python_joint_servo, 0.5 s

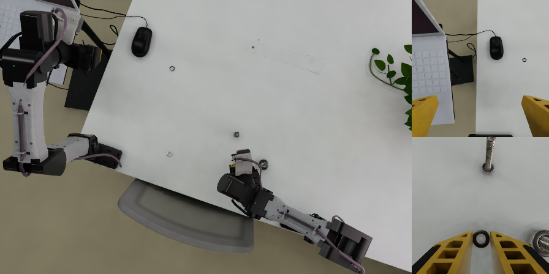R joints 82 88 45 -25 28 49, 118 -100 53, 50 27 -82, 46 -89 -1, 18. L joints 13 76 99 -84 6 11, 273 443 315, 49 0 -87, 1 -100 0, 94. Camera 72 8 1246, 8 3 -100, 32 -95 0
right.servo_j([1.433, 1.536, 0.779, -0.434, 0.485, 0.856])
right.gripper.move(0.018)
left.servo_j([0.221, 1.333, 1.721, -1.462, 0.110, 0.188])
left.gripper.move(0.094)

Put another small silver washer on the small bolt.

right.servo_j([1.087, 1.652, 1.286, -0.793, 0.073, 0.131])
right.gripper.move(0.000)
